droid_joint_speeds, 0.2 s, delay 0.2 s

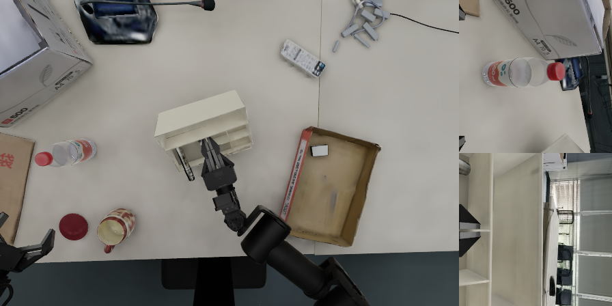R joints -2 -22 47 -112 -17 12 -31, 434 21 153, 92 35 -17, 36 -93 2, 3. L joints 48 18 55 -138 21 39 -52, 251 441 200, 74 -28 -61, -36 -93 -1, 107. Camera 498 -3 877, -13 -4 -99, 2 -100 4

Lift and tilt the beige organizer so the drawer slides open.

[0.00, 0.00, 0.00, 0.00, 0.00, 0.00, 0.00, 1.00, 0.00, 0.00, 0.00, 0.00, 0.00, 0.00, 0.00, 0.00]
